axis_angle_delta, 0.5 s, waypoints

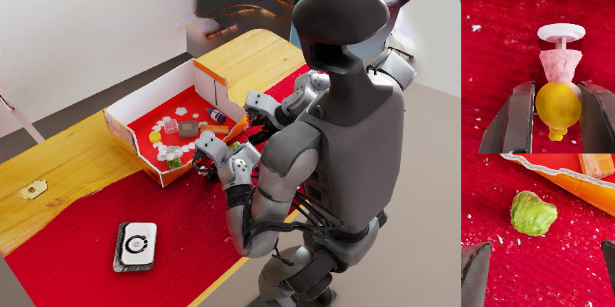R 216 19 76, 55 35 -76, 54 -84 1, 56. L 217 149 14, 55 12 -83, 20 -98 -2, 21. Camera -285 519 860, 48 -41 -77, -66 -75 0

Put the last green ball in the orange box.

right position: 0.0 0.0 0.0; rotation: -0.26 0.87 0.42 0.1; gripper: 5.6
left position: -1.7 1.0 7.1; rotation: 0.01 -0.57 -0.82 9.8; gripper: 0.0
